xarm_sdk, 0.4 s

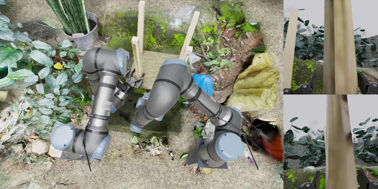R 454 -179 135, 80 -34 49, -35 -93 -8, 63. L 462 55 124, 70 -58 41, -65 -76 4, 68. Camera -153 29 950, 47 1 -88, 5 -100 2
right.set_servo_cartesian([454.4, -178.7, 134.5, -9.0, -60.2, 167.3])
right.set_gripper_position(616)
left.set_servo_cartesian([462.0, 55.2, 123.7, 5.4, -65.6, 134.6])
left.set_gripper_position(663)

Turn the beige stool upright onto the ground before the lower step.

right.set_servo_cartesian([456.1, -179.2, 136.0, -9.2, -60.2, 167.5])
right.set_gripper_position(383)
left.set_servo_cartesian([463.1, 53.9, 125.2, 5.3, -65.6, 134.4])
left.set_gripper_position(475)
